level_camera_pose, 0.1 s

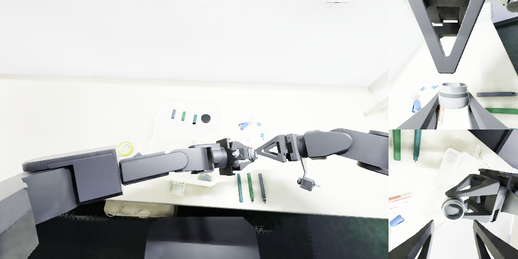R 194 456 202, -74 65 17, -67 -67 -33, 51. L 159 491 204, 93 31 20, 9 34 -94, 35. Base. Camera 645, -1 86 52, 100 1 0
R548614301426565517433433467051 L540623301593531520509534406035 B500500500

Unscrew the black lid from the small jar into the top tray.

R544616300425564515435431467052 L540623301593531520509534406023
